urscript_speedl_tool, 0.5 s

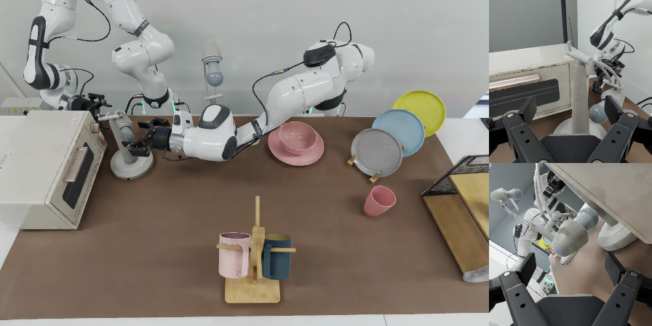R -508 790 781, 89 -6 -45, -22 81 -55, 87. L -342 670 593, -93 20 31, 32 4 95, 87. Camera 887, 2 81 59, 100 -3 0

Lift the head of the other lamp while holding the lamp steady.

speedl(in_tool([-0.001, 0.001, 0.000, 0.00, 0.00, 0.00]), a=5) # right
rq_move(1) # right
speedl(in_tool([-0.007, 0.005, 0.006, -0.01, 0.01, -0.01]), a=5) # left
rq_move(0) # left
